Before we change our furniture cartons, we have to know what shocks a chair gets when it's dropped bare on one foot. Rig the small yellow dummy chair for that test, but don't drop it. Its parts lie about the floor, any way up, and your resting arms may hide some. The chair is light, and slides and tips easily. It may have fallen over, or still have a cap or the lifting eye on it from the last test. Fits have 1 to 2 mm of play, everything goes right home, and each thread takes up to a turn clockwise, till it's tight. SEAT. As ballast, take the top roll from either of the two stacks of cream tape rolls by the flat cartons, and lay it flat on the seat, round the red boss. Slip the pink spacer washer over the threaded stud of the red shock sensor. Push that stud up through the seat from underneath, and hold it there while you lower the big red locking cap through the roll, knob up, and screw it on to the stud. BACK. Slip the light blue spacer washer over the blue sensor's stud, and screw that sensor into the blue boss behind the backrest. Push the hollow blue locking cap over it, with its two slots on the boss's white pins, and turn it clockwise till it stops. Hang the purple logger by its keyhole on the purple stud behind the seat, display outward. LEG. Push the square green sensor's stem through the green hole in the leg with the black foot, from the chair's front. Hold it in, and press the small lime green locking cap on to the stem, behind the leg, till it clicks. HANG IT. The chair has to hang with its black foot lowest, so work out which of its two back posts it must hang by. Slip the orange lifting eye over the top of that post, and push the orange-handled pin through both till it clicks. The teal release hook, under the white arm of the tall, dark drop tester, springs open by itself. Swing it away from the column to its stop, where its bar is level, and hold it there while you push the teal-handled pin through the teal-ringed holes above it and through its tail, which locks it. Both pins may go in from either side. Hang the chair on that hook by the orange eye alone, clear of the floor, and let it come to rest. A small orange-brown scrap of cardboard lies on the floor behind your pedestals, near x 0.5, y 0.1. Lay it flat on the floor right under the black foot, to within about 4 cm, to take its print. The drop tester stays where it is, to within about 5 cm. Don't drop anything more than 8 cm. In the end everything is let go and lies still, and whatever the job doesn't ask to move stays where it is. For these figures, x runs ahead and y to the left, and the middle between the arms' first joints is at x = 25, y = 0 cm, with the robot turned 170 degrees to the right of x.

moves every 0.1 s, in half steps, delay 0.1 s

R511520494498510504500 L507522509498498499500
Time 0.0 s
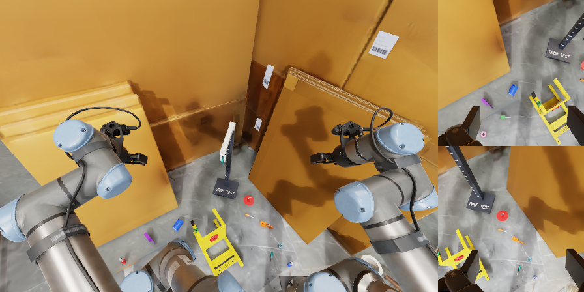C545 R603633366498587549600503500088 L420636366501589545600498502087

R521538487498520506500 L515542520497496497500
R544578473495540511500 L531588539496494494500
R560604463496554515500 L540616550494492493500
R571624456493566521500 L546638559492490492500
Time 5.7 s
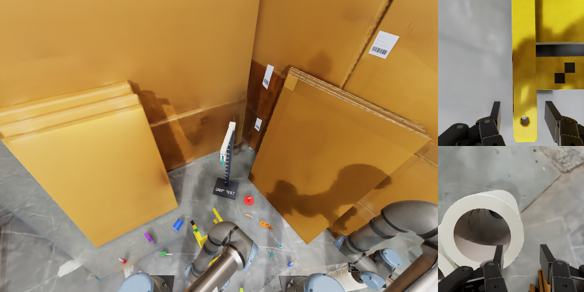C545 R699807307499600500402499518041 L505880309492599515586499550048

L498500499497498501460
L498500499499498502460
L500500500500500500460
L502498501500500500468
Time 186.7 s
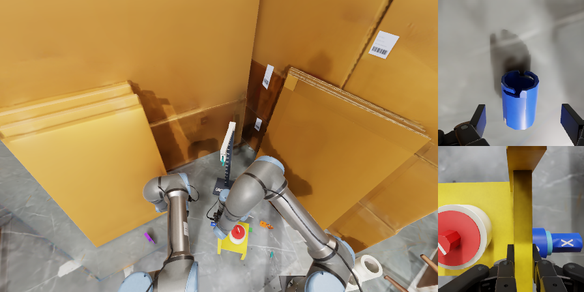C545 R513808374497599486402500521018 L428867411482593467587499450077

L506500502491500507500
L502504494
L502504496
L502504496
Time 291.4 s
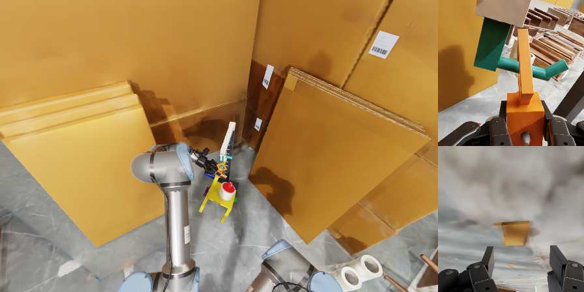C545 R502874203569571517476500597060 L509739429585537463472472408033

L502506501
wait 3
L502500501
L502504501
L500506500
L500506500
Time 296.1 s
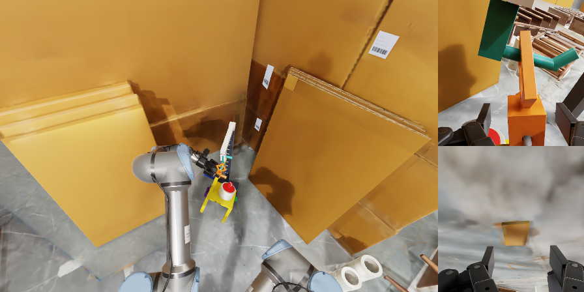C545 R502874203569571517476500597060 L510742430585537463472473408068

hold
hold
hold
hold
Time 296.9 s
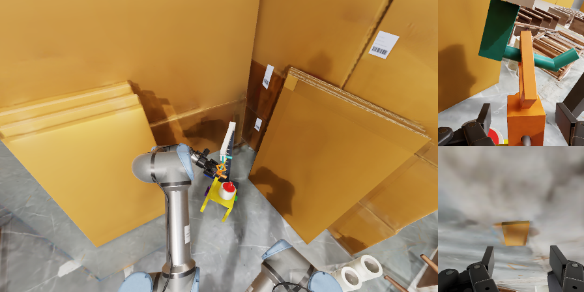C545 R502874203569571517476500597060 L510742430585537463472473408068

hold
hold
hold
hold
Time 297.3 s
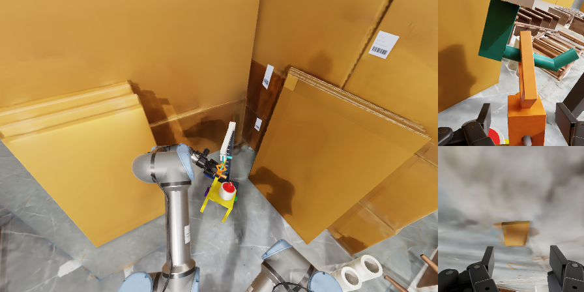C545 R502874203569571517476500597060 L510742430585537463472473408068

hold
hold
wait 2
R515514500 L487494505
R528528501500498500500 L473488512
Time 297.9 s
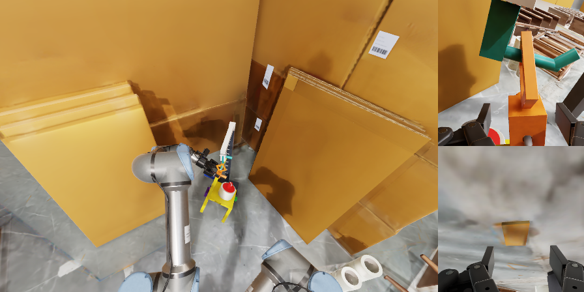C545 R503874203569571517476500597060 L510742430585537463472473408068

R542542503 L451478523
R545544506 L442474528
R541540507 L434472528497500501500
R535534509 L434476528
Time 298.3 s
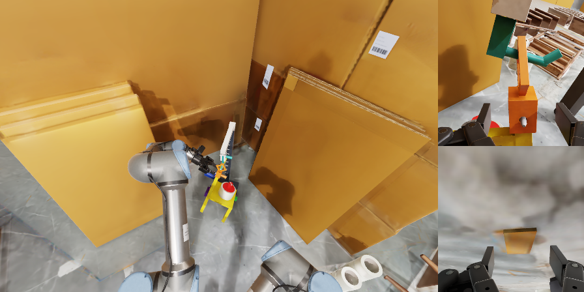C545 R509881203569571517475501597060 L501737434585537463472473408068

R529530508 L444480524
R527528507 L456486520
R517516505 L478494510
R507506503 L489500504
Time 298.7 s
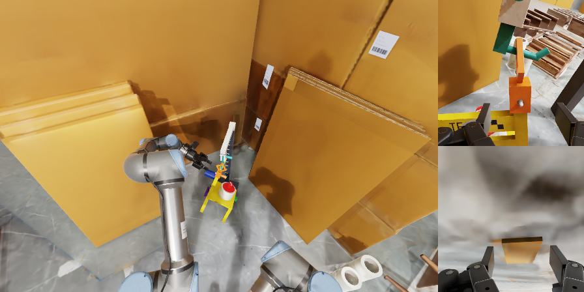C545 R515886204569571517475500597060 L492733438585537463472472408068

L498504499
L500504500
hold
hold
hold
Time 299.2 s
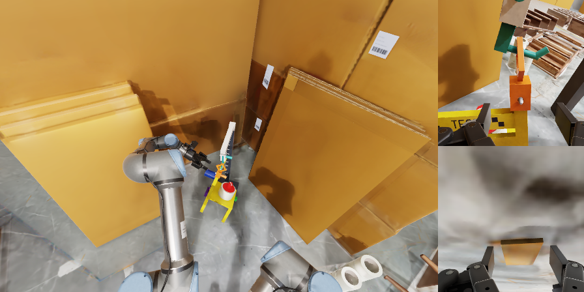C545 R515886205569571517475500597060 L491733438585537463472472408068

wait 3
R501502498
R501504498502498501500
R501504498502498501460
R504504502500498500460
R504502502500500500460
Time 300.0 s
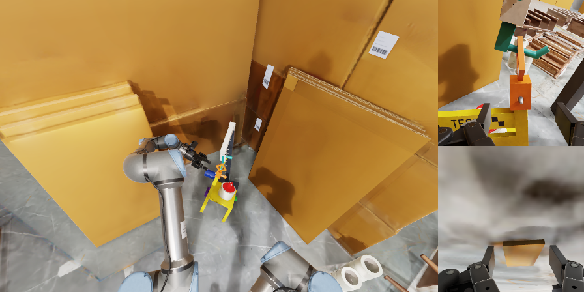C545 R515886204568571518475500597052 L491733438585537463472472408068

R504502502500500500460
R498496504500500500460
R497500501500500500460
R499496502500500500460
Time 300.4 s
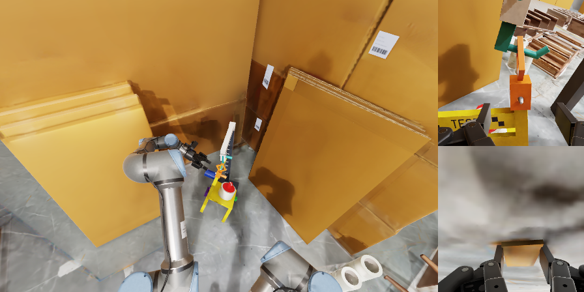C545 R515886205568571518475500597040 L491733438585537463472472408068

hold
hold
R496498498
R496498498
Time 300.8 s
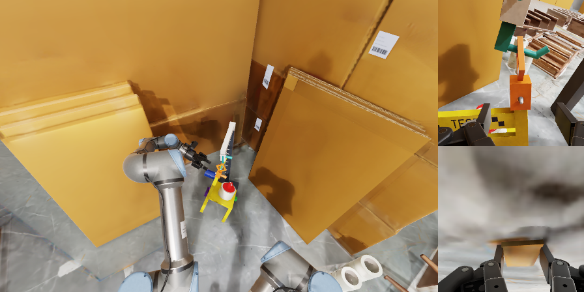C545 R515886205568571518475500597040 L491733438585537463472472408068

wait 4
R500478500
R500456500
R508436501497508503490
R516432503491516505490
R537450509480538511490
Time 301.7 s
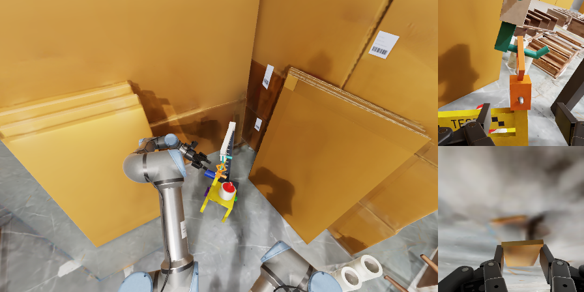C545 R516878205568572515477501597040 L491733438585537463472472408068

R553472514472552514490
R561488524470566515490
R558490527471568516490
R550492545480574511490
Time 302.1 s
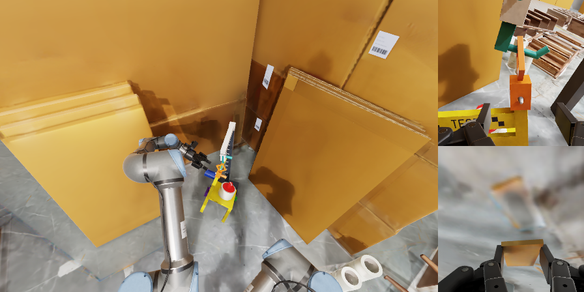C545 R525872208558578475515520597040 L491733438585537463472472408068

R541490557486578507490
R525488574496586498490
R516486583502588494490
R506486598506592485490
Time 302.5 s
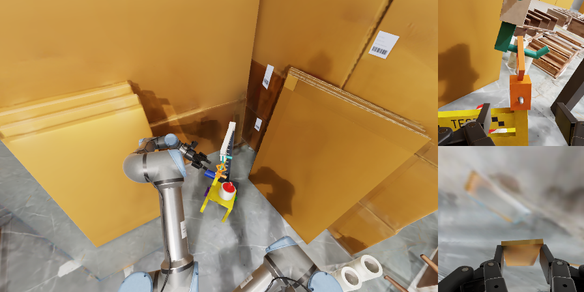C545 R529870218537577448556526579040 L491733438585537463472472408068

R502488606508594482490
R501496620506596476490
R501502624505594474490
R501510635502594470490
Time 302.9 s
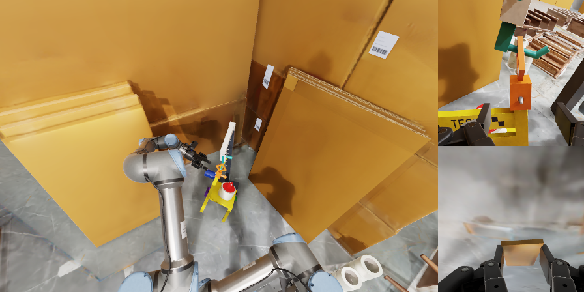C545 R529868238511577437593514533040 L491733438585537463472472408068

R501512640499594467490
R501518649497594466490
R501520649497592466490
R501520649497590471490
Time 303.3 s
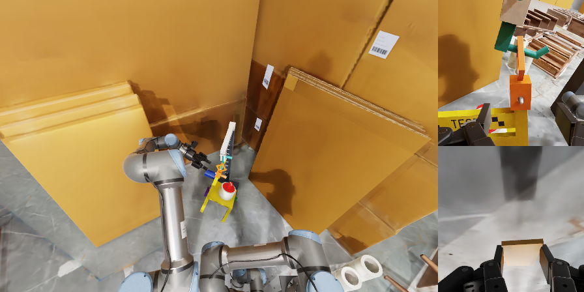C545 R528871267485577438594491466040 L491733438585537463472472408068

R501516650500590476490
R502512651500588485490
R504510652503586488490
R507508651504582495490
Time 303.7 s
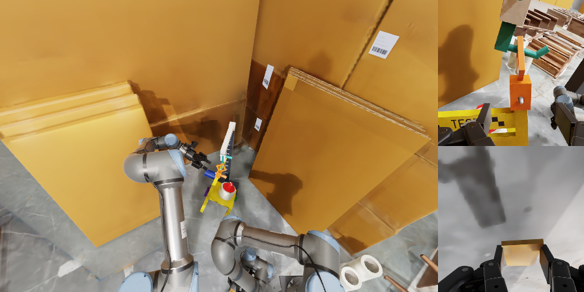C545 R528873292465580451564482426040 L491733438585537463472472408068

R511508653507582499490
R512506653509580504490
R518504651511578505490
R518504649511576505490
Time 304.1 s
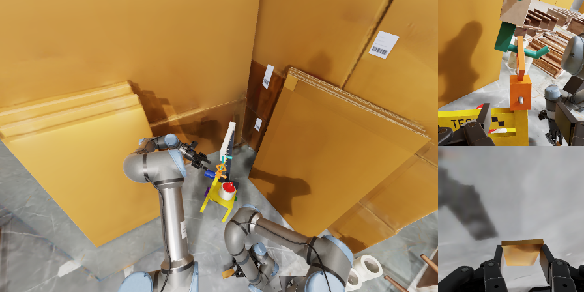C545 R529874321446581478518486403040 L491733438585537463472472408068

R518504651513576506490
R518504651513578506490
R518504651513578506490
R520504650511578505490
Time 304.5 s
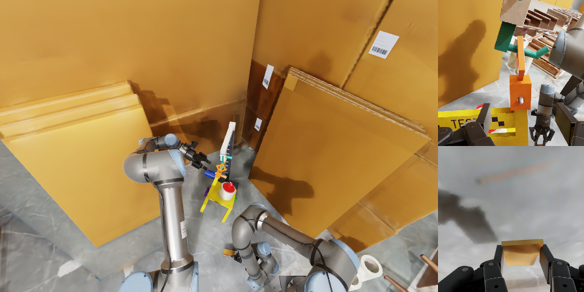C545 R532874350441579514470494405040 L491733438585537463472472408068

R520504650511578505490
R521504648511578505490
R519504648513576506490
R515506642511570505490
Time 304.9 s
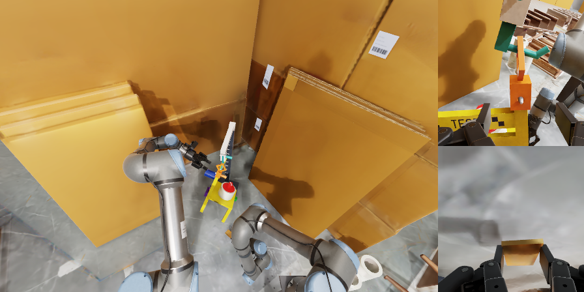C545 R535875379454575547427499432040 L491733438585537463472472408068

R512508638511566505490
R498512621507546503490
R488512610506530502490
R478516593502512501490
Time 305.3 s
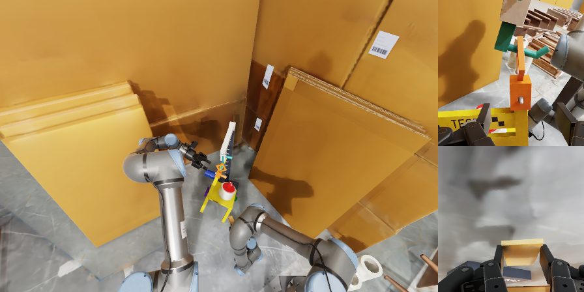C545 R537876403474571566407500463040 L491733438585537463472472408068

R473518588
R470520585
R473524582
R480526567
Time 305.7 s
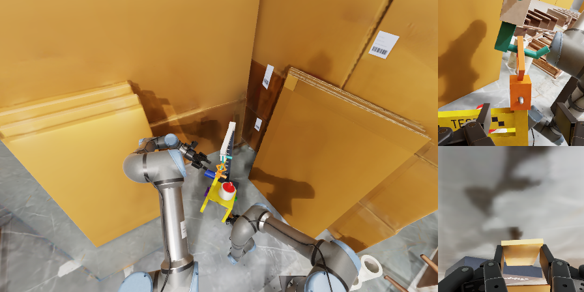C545 R531879421476570567406500467040 L491733438585537463472472408068

R483528554
R493530525
R499532506
R503524493
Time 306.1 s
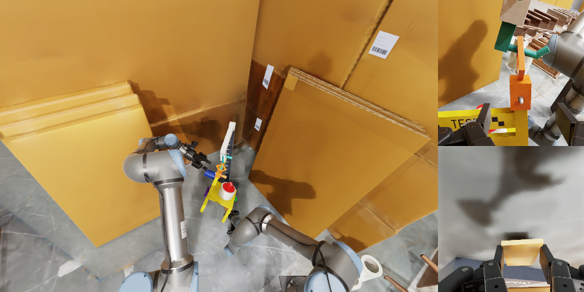C545 R528883430476570567406500467040 L491733438585537463472472408068

R502514494
R502504494
R502504494
R502504494
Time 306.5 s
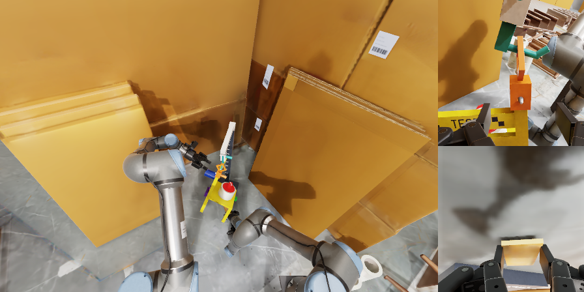C545 R528885430476570567406500467040 L491733438585537463472472408068

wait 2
R501502498
R501502498
R499502497498498499518
R501502498498498499518
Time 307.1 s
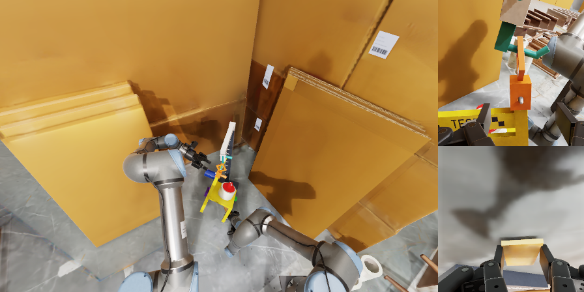C545 R528885430476570567406500466040 L491733438585537463472472408068

R500500500500500500518
R500496504502502501513
hold
hold
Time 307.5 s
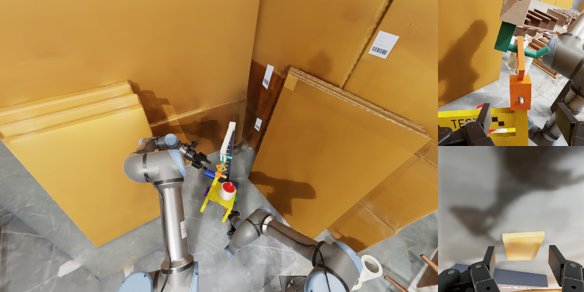C545 R528885430476570567406500467058 L491733438585537463472472408068

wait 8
R506490485
R513482471
R522462449498498499500
R525452437
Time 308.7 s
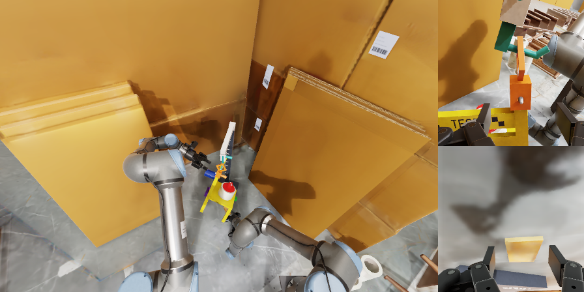C545 R531884425476571567406500466058 L491733438585537463472472408068

R534442410
R537440394
R539438384
R539436384
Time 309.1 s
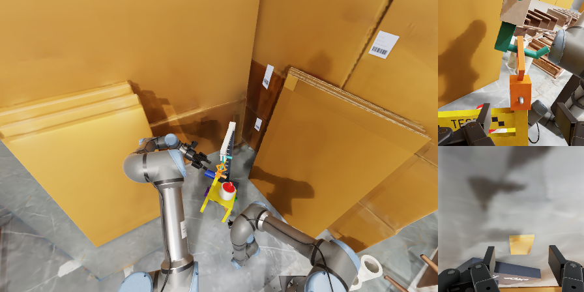C545 R539873405476571566406501465058 L491733438585537463472472408068

R528416414
R519396441
R504400480503502503500
R501418494
